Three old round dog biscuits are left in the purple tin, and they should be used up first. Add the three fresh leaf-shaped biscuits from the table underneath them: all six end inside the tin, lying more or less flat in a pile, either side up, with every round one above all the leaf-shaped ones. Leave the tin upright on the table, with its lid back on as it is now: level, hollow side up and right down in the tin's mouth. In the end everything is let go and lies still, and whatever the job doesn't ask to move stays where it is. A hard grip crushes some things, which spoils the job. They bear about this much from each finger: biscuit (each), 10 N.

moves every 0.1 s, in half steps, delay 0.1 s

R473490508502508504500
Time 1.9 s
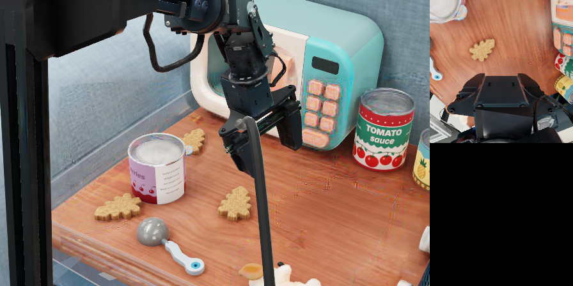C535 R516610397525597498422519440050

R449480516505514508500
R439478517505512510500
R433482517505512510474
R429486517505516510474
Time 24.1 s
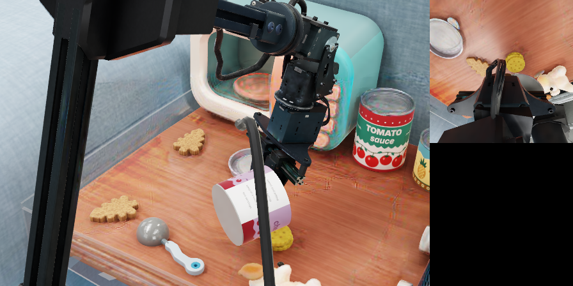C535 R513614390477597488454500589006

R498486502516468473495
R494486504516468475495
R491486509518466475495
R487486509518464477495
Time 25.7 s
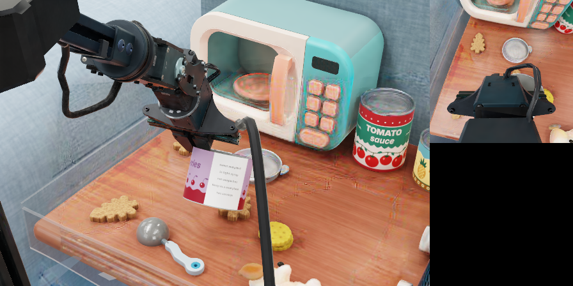C535 R497607401520582554407499536005

R444506528531476490495
R444506526531476492495
R446506526531478492495
R446512524533478491495
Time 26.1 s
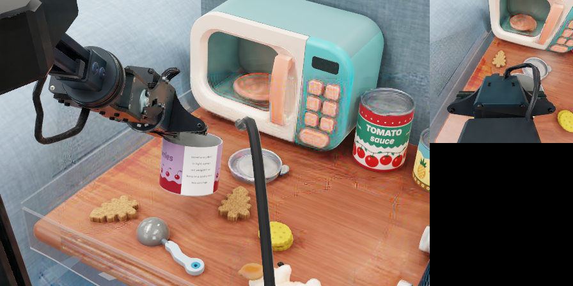C535 R488606407517564575403498524005

R449518520531480492495
R465518509516486495495
R472520506518488497495
R475514510530490494495
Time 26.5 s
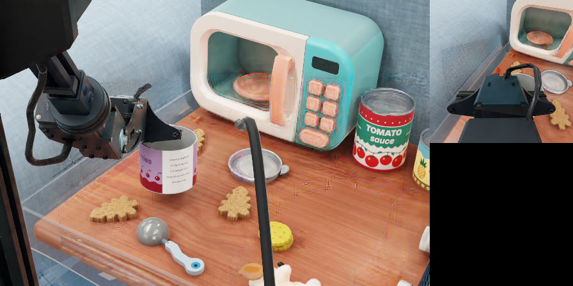C535 R481607411513546588401498515005

R476522502518492495495
R484520503506494498495
R495512508
R499510512
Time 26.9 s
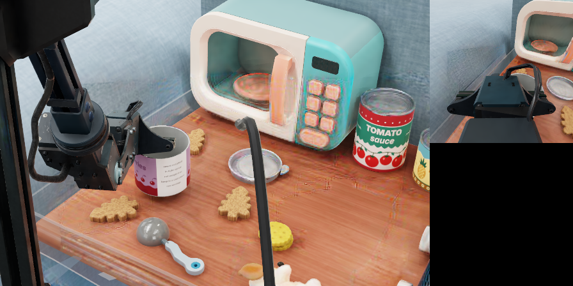C535 R479610412511536593401498512005

R501508512504498498495
R499502508
R496504506
R497504508
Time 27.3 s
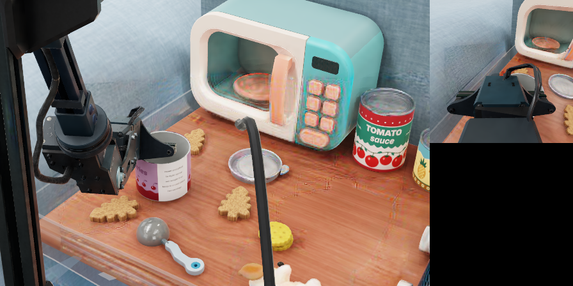C535 R479612413511537592401498512005

R494504506502498498519
R496500504502498498519
R494500500502496498513
R494500500
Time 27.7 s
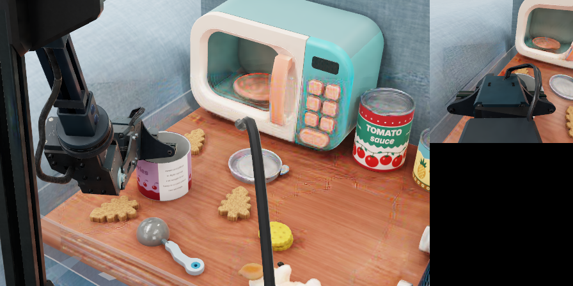C535 R479613414511536593401498512022

R494498502
R494498500
hold
hold
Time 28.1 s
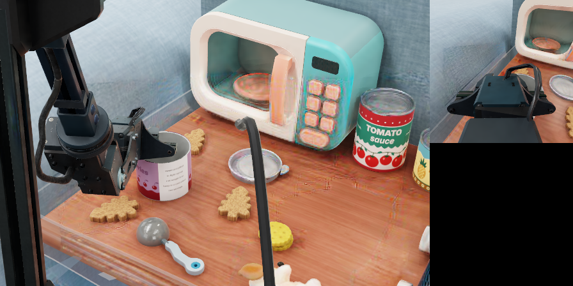C535 R479613414511536593401498512023

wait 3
R498494500
R498486502
R500466500
R500446500
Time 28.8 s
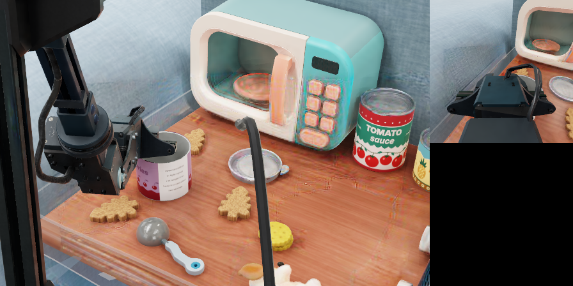C535 R479612414511536593401499512023

R514450495490504499500
R527466488474506498500
R541480483468510498527
R551484482470512496527
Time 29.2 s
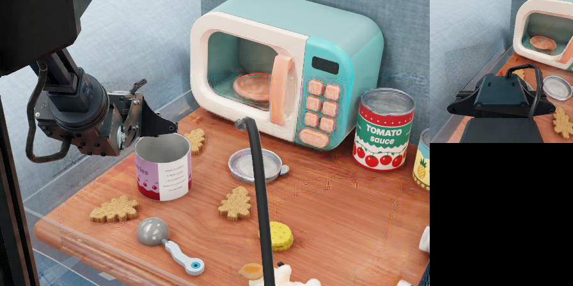C535 R481607412512550586401500514029

R553492480468514498514
R552496478466514501500
R551500478464514505500
R549506478464514507500
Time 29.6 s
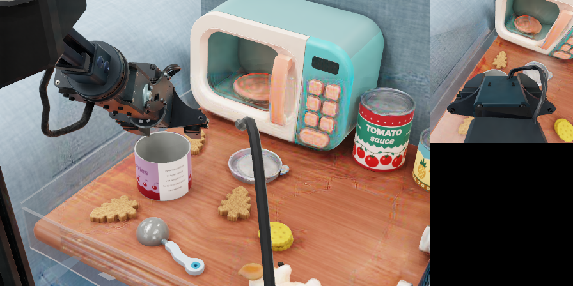C535 R490607408518570569402506519049

R549506478465514509500
R550502476463512509500
R550508474463514511500
R550510476465514511500
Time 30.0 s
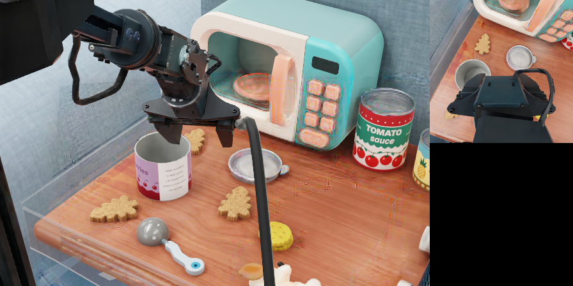C535 R499607404518586547403507524049

R544520477465512513500
R543526479465512515500
R527536482467506515500
R513538489471500514500
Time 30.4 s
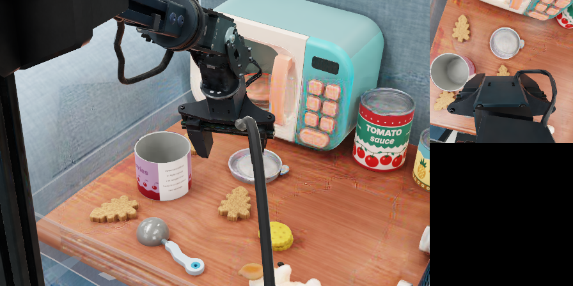C535 R506611400512596524404505529049

R505532492477498512500
R504526496479498510500
R502520494479498512500
R502518494481498509500
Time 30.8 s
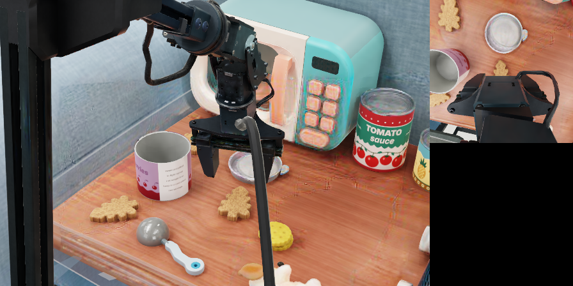C535 R507617400504600509403502526049

R502514496486500507500
R502512494492502505500
R499512492
R499512490
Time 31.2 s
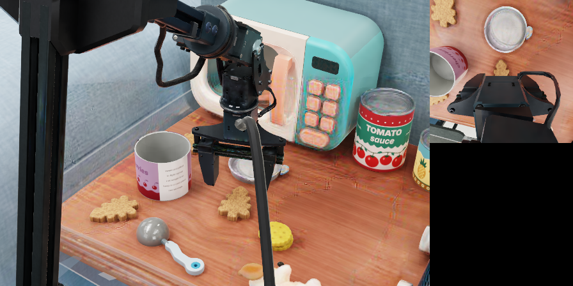C535 R507620399501600502403500525049

R499510492
R500506494
R502504496
R502502496
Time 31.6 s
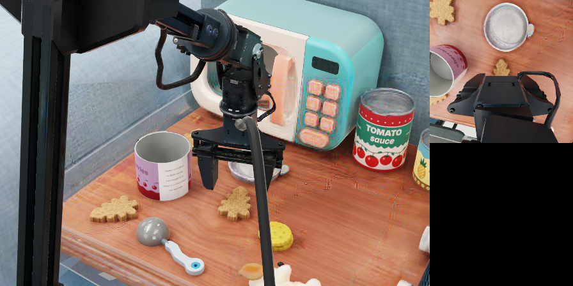C535 R507621399500600501403500525049

R502502496
R502502496
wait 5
R494510502498498500500
R490522503498496500500
R492526503
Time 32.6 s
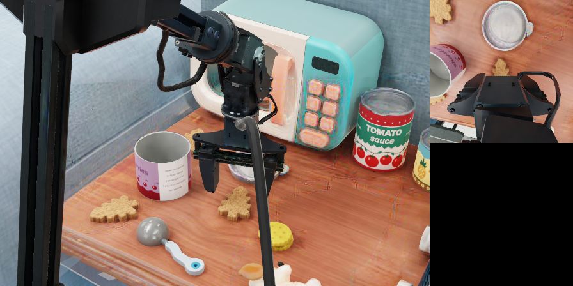C535 R507622398500600500403500526049

R494524500
R498514502
R496508502
R498504502502498500495
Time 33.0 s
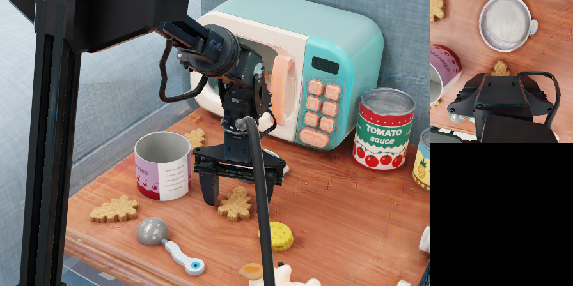C535 R507626398500600500403500526049

R496502502500498500495
R496500500500498500494
R498500502500498500494
R496500502500498500494
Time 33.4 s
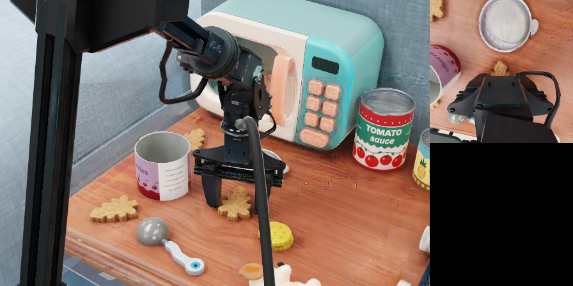C535 R507627398500600500403500526042

R496498502500498500494
R498500502500498500494
R498500502500500500495
hold
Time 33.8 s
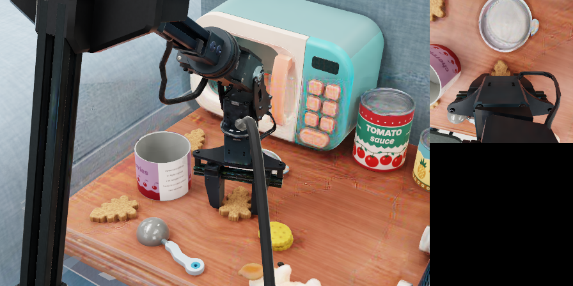C535 R507627398500600500403500525036

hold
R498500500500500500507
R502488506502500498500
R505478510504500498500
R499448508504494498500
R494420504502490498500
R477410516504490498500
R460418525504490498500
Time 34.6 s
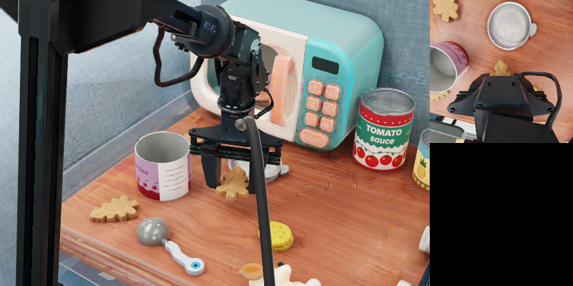C535 R506618399500600500402500521036

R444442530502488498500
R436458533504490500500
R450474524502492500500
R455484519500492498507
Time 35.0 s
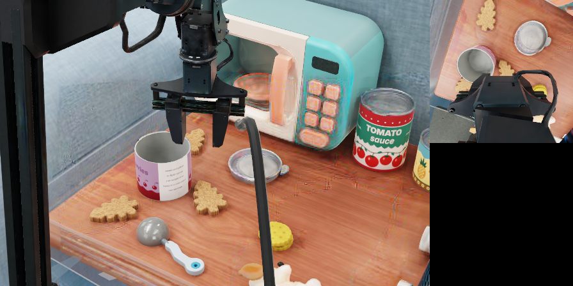C535 R495608405500600502401499514033

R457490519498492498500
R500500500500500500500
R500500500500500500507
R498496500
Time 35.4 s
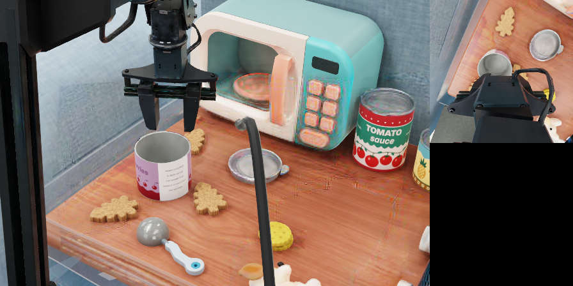C535 R489606408500600502401500511030

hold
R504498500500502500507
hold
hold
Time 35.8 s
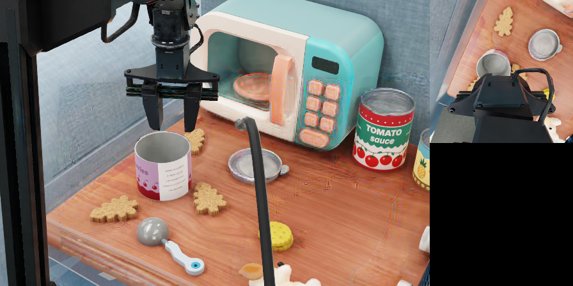C535 R490606408500600502401500511027

hold
hold
R520504478500484500500
R543508457498468498500
R537504465498482498500
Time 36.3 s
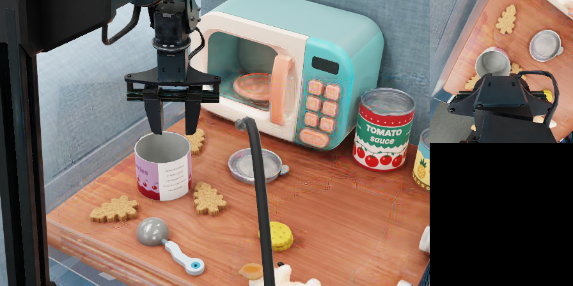C535 R491607405499600500400499501026

R538504473504482500522
R542514467504468500522
R530510476502484500512
R517520493500494500500
